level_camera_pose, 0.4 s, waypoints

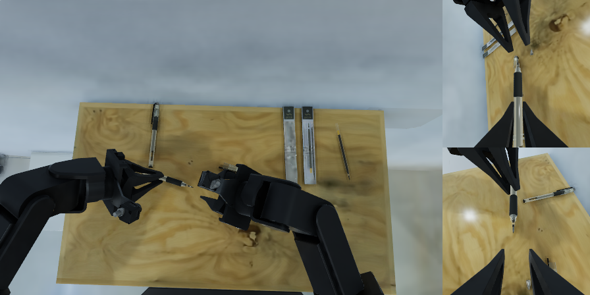R -25 711 78, -70 68 22, 31 1 95, 28. L -124 707 101, 81 57 17, -23 57 -79, 10. Camera 816, 0 98 22, 100 0 0
R494678270430568522531501595028 L469677275581557517477557421010

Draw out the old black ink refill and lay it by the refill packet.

R490676270430568523531500595030 L469677275580557517476557422000
